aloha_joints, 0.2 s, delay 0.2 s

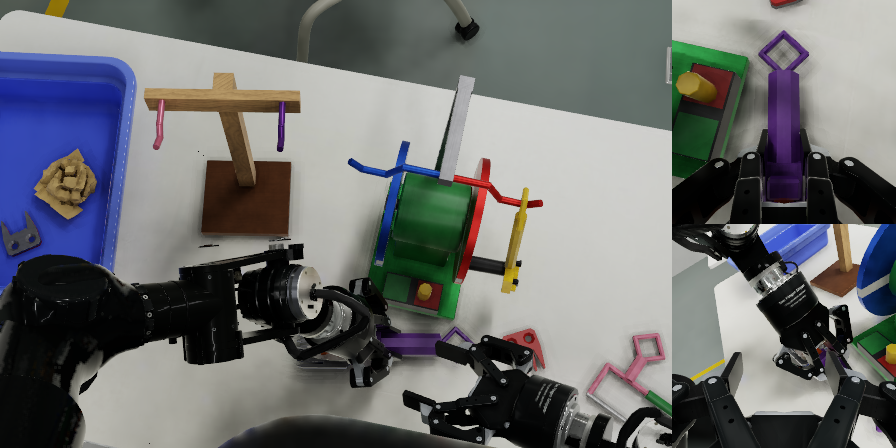R joints 27 -32 12 79 59 11 -27, 256 -22 156, 17 91 -38, 87 -32 -37, 76. L joints -46 4 -4 -60 -33 24 22, 310 18 18, 12 -49 -86, -97 -24 0, 30. Camera 78 32 1034, 35 9 -93, 25 -97 0
[-0.808, 0.066, -0.069, -1.042, -0.577, 0.418, 0.388, 0.34, 0.464, -0.565, 0.218, 1.378, 1.038, 0.195, -0.466, 0.86]

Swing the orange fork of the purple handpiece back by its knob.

[-0.867, 0.184, -0.102, -1.286, -0.608, 0.558, 0.388, 0.00, 0.464, -0.565, 0.218, 1.378, 1.038, 0.195, -0.466, 0.87]
